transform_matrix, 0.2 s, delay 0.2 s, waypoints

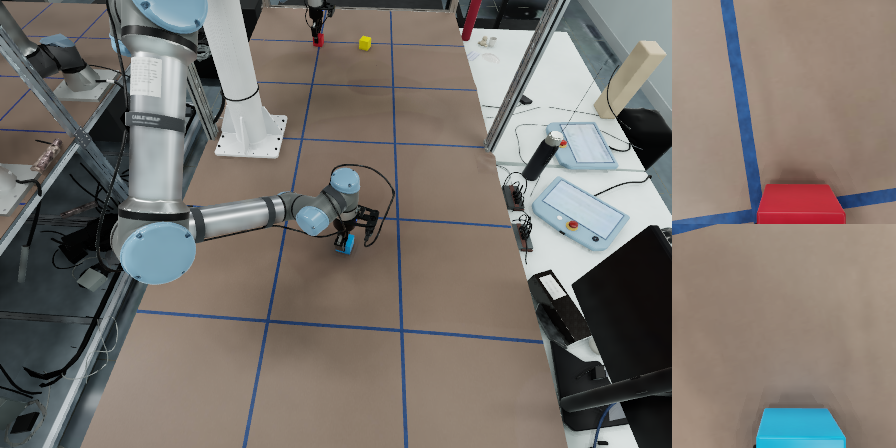R 412 -530 32, 0 1 -100, -24 -97 0, 51. L 195 771 33, 1 0 -100, -15 -99 0, 51. Camera 431 -1132 1012, -4 57 -82, 100 7 -1
right matrix: 0.971 -0.239 0.000 0.412 -0.239 -0.971 0.005 -0.530 -0.001 -0.005 -1.000 0.032; gripper: 0.051
left matrix: 0.988 -0.153 0.006 0.195 -0.153 -0.988 0.002 0.771 0.006 -0.003 -1.000 0.033; gripper: 0.051

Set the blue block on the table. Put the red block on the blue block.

right matrix: 0.969 -0.245 0.001 0.408 -0.245 -0.969 0.006 -0.480 -0.001 -0.006 -1.000 0.092; gripper: 0.011
left matrix: 0.988 -0.152 0.001 0.208 -0.152 -0.988 -0.002 0.732 0.001 0.002 -1.000 0.093; gripper: 0.011
